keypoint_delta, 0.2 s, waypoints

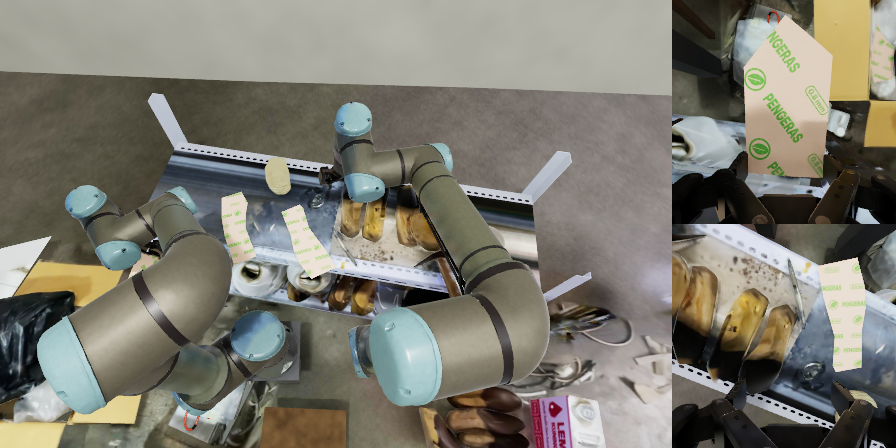R 39 845 593, -2 98 18, -97 2 -25, 88. L -527 975 414, 0 100 0, -100 0 5, 80. Camera 1605, 1 88 48, 100 -2 0

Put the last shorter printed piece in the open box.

R437540516502502490505502479 L446536459510501499490501503
